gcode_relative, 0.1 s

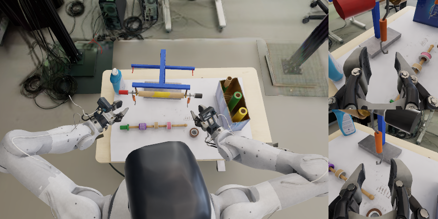R 436 -169 206, 81 56 -17, 57 -82 0, 39. L 464 174 203, 66 -75 -10, -75 -66 0, 39. Camera 8 -3 1213, 40 -1 -92, -2 -100 1

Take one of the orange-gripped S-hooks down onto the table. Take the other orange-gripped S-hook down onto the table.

T1 G91 G1 X5.7 Y3.0 Z-1.8 A0.0 B0.0 C0.0 S37.5
T2 G91 G1 X4.7 Y-4.5 Z-1.2 A0.0 B0.0 C0.0 S38.4
